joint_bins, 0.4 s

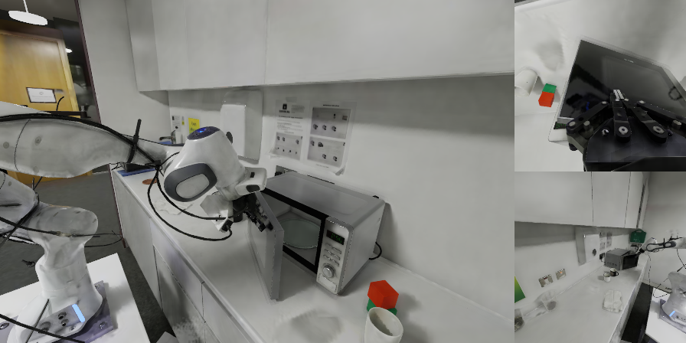R joints 43 -37 -79 -124 -30 141 -14, 479 -390 215, 50 -6 -86, 14 99 1, 0. Camera 97 -789 571, 64 71 -31, 75 -66 3

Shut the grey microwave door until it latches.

166 127 95 153 129 126 124 1
